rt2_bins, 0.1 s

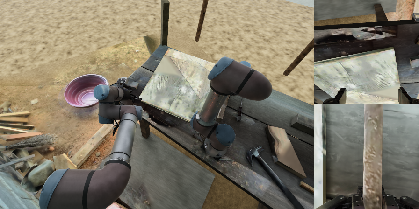R 157 -785 65, 0 1 -100, -96 -29 0, 30. L 561 -210 245, 1 -67 -74, 100 2 0, 87. Camera 15 168 1102, 38 -41 -83, -73 -69 0

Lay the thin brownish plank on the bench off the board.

0 128 128 128 128 128 128 255 128 128 128 128 128 128 1
